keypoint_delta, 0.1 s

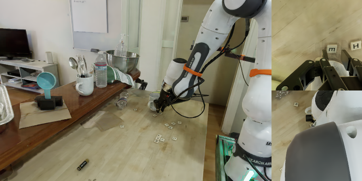R 172 493 900, -15 95 27, -88 0 -48, 31. Camera 518, 2 38 92, 100 -5 0

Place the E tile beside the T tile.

R500500502498501498506501501
